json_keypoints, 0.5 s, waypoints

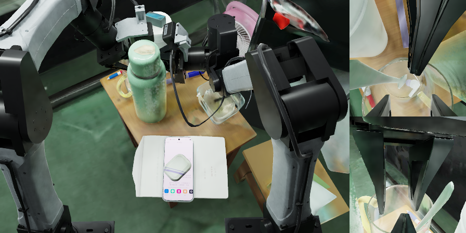R 395 38 131, 12 99 -11, 99 -11 6, 0. L 395 83 122, -2 -43 -90, -99 -14 9, 35. Camera -24 -24 718, 41 1 -91, -2 -100 -2
{"right": {"points": [380.7, -80.0, 143.8, 384.7, 39.5, 130.0, 404.6, 37.3, 131.2]}, "left": {"points": [397.7, 134.5, 231.0, 367.7, 79.4, 125.0, 422.0, 87.2, 119.9]}}

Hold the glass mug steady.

{"right": {"points": [379.0, -87.0, 179.3, 382.0, 32.3, 163.6, 402.2, 30.1, 163.7]}, "left": {"points": [376.9, 186.3, 287.0, 343.6, 121.0, 186.5, 408.1, 129.7, 180.7]}}
